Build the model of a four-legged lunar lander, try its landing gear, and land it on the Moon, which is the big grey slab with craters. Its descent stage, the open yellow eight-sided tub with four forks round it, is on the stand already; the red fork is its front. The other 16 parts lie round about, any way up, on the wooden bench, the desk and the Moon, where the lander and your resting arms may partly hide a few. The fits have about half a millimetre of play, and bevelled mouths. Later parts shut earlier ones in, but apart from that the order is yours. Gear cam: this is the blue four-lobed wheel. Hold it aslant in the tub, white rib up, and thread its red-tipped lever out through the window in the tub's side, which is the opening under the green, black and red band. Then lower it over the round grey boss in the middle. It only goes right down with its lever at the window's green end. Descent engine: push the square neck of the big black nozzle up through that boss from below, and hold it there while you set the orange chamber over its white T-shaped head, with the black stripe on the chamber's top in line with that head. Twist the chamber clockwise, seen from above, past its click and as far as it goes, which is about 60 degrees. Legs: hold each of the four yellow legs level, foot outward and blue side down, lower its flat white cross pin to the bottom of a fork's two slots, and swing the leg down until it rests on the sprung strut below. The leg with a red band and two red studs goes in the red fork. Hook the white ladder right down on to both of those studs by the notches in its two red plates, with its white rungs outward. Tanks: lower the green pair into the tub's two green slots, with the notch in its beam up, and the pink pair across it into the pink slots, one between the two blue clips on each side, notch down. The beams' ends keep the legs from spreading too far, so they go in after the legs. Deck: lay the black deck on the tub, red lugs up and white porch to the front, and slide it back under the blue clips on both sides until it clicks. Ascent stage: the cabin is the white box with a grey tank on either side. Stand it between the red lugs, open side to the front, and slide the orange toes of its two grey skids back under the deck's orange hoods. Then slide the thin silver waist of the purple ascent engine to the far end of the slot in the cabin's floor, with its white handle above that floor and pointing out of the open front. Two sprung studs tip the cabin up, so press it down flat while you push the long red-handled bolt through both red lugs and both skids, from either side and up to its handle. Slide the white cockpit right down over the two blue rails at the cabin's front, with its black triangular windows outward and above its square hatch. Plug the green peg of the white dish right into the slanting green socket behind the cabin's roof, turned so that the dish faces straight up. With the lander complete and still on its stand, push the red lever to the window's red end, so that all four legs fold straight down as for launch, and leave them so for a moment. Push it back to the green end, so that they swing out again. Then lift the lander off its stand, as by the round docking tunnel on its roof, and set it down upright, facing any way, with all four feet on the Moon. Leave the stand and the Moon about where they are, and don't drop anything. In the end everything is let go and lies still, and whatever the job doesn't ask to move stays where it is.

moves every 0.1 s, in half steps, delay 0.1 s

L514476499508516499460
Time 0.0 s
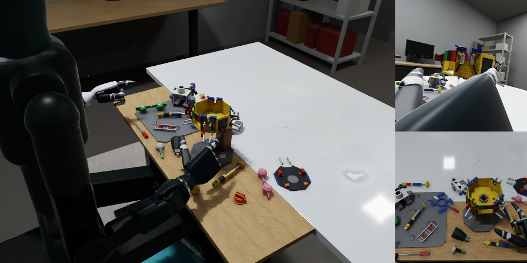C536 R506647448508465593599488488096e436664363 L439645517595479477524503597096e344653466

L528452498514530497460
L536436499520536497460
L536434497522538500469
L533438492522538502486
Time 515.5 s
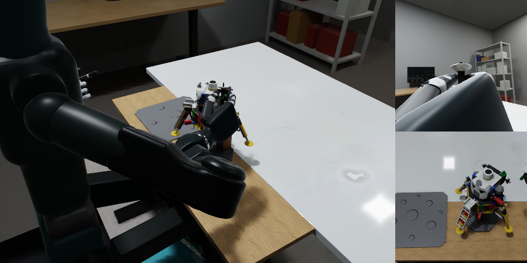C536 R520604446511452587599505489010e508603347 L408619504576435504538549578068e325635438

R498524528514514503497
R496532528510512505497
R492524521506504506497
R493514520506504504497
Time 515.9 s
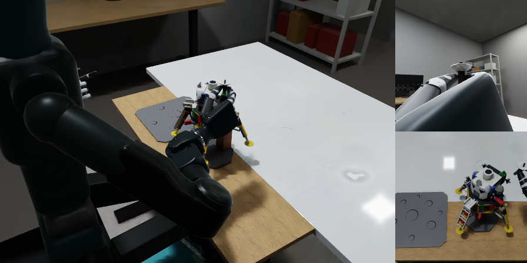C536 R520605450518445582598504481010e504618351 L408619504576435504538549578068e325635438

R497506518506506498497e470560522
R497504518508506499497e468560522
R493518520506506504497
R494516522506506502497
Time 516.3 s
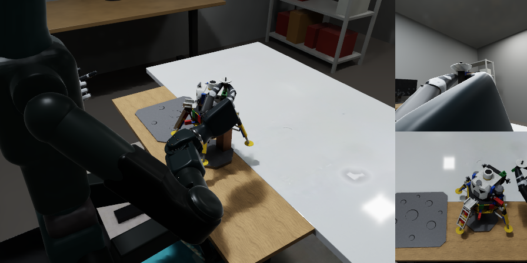C536 R521605452521441578597503476010e500627355 L408619504576435504538549578068e325635438

R497502520510506499497e468550530
R497502514506502500497e473540518
R491516511502498506497
R493512508
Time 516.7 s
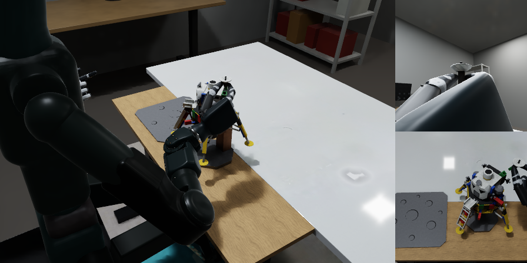C536 R521605454524437574596503472010e496634359 L408619504576435504538549578068e325635438

R496506506
R496504506
R496502504
R496500504
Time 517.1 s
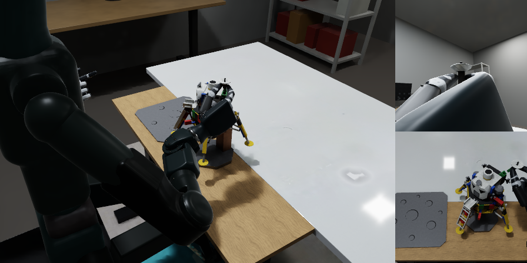C536 R521606454524438574596504472010e496634359 L408619504576435504538549578068e325635438

hold
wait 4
R500506502500500504497
R500512506500500506497
R501516508499500508497
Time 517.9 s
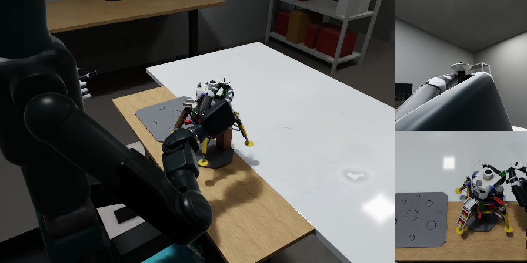C536 R521606455524438574596505473010e495635360 L408619504576435504538549578068e325635438

R501516508499502508497e463540507
R502510504e458546505
R498520504
R496524506
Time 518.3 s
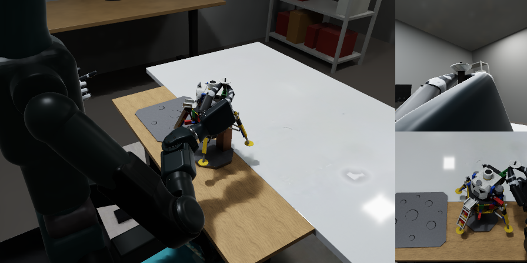C536 R521607456527439574596508472010e491640361 L408619504576435504538549578068e325635438

R500514504e467530506
R502512506e463534507
R500518504
R498516504
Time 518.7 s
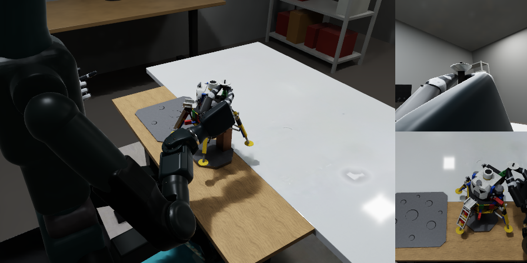C536 R521608457526438574596508472010e486644362 L408619504576435504538549578068e325635438

R498514504
R498514504
R500514504
R500512502
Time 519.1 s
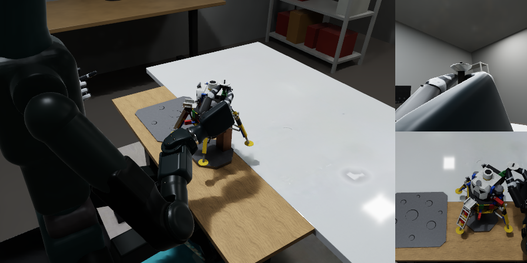C536 R521608457527437573596508472010e485645362 L408619504576435504538549578068e325635438

R500512502
R500512502
R500504500498500500497
R500488496502500500497
R501482492
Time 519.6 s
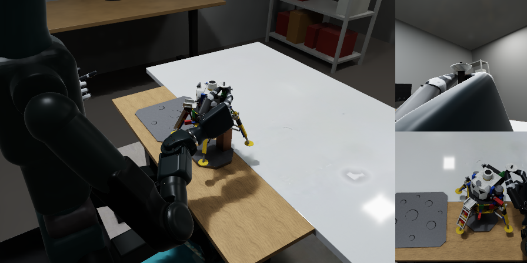C536 R521610457527439574596509472010e484646362 L408619504576435504538549578068e325635438

R501482490e484512497
R500488494500500500497e480516501
R498500498
hold
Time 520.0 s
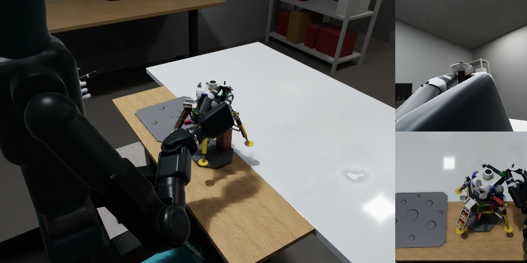C536 R521609457527440575596509473010e483647362 L408619504576435504538549578068e325635438

R500496498
R500492496
R500492496
R500492496
R500494498
R500496498
R500496498
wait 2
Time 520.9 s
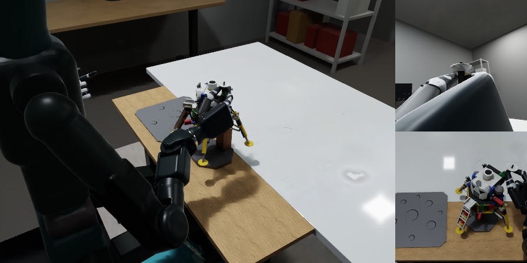C536 R521610457527440575596509473010e482648363 L408619504576435504538549578068e325635438

R500498500502510504497
R498498500501518508497
R498498504503520512497
R500496506505520514497e450536558
R500498506504504504497e466524526
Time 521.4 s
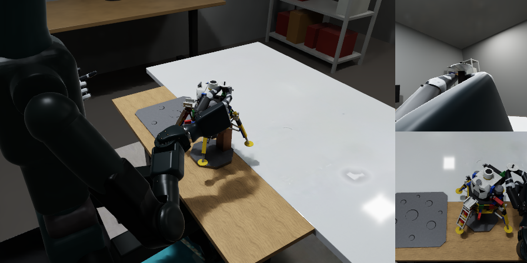C536 R521610457538441571591513462010e479650367 L408619504576435504538549578068e325635438

R498502504504486496497
R502506500499480490497
R506508494495480488497
R504508494493480487497
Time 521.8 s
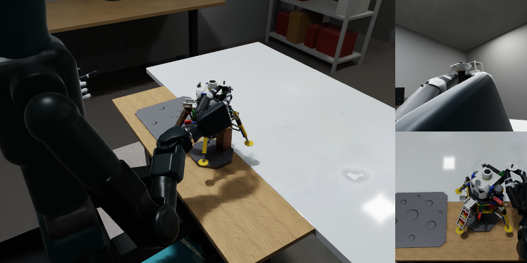C536 R521609457531438572594512469010e477652366 L408619504576435504538549578068e325635438

R502508494493480487497
R502508496493480487497
R502506500493480487497
R504508502496496498497
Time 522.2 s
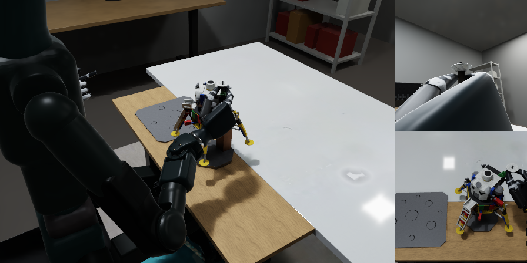C536 R520609456514437576599502484010e481648360 L408619504576435504538549578068e325635438

R506508504497514508497
R506504504501522514497
R500504506503520514497
R498506506501510510497
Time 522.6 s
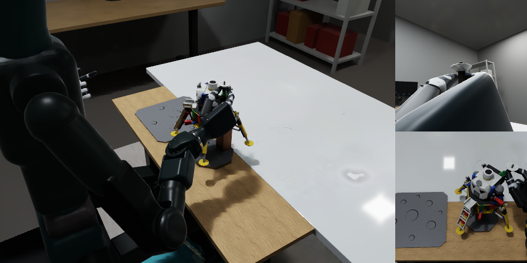C536 R521610457523439576597505475010e481648361 L408619504576435504538549578068e325635438

R498506504
hold
hold
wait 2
R500506504
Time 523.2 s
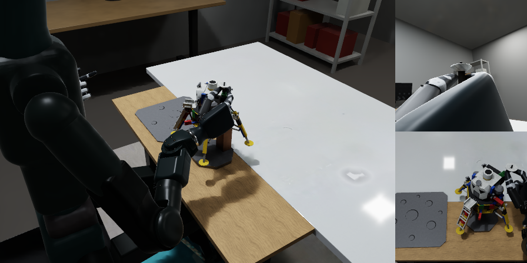C536 R521610457526439575596508473010e479650363 L408619504576435504538549578068e325635438

R502512506
R501514508502502502497
R501516508
R500510506
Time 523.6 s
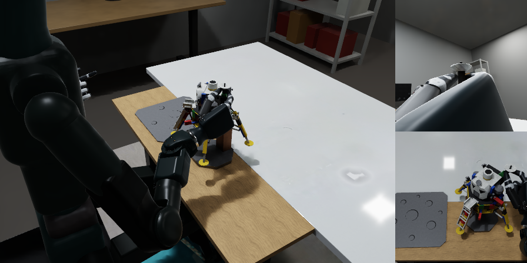C536 R521612458528439574596510472010e478651364 L408619504576435504538549578068e325635438

R500504504
hold
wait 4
R500502500500500500533
R500500500500500500533
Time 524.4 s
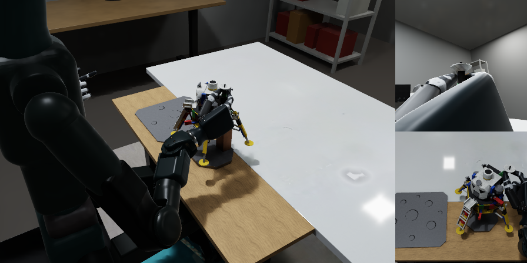C536 R521613458528439574595510472012e478651365 L408619504576435504538549578068e325635438

R500500500500500500517
R500496498500500500506
R496504478
R491514457
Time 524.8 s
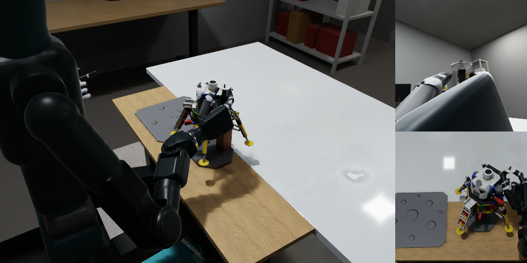C536 R521613458528439574596510472029e477651364 L408619504576435504538549578068e325635438

R472518450495504490500
R457520453486506477500
R450518464482506473500
R454516471480508468500
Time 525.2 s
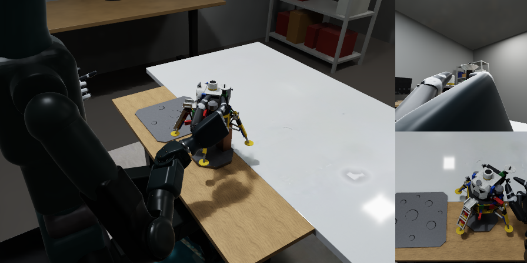C536 R514615451523440577595497470029e474652357 L408619504576435504538549578068e325635438

R457516479480510468500
R459518483478512468500e470508472
R461518485478512470500e466510475
R461522489480510474500
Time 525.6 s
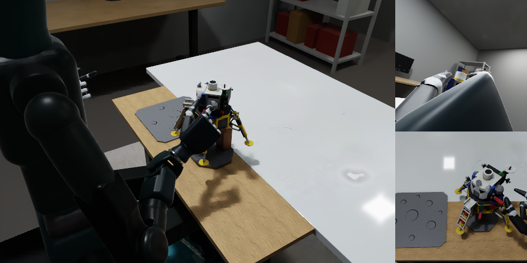C536 R505617448514447583588469465029e471652351 L408619504576435504538549578069e325635438

R462524493478510472500
R466522496478512470500
R472522496478514472500e463512487
R474522498478514472500e453516490
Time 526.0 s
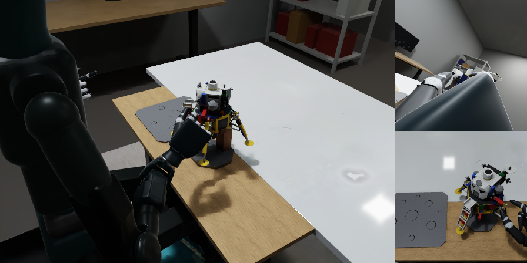C536 R497621447510457590576445465029e467652348 L408619504576435504538549578069e325635438

R476532500478514476500
R478534502478514476500
R481532507476514474500e462514499
R485532509476514474500e454516503
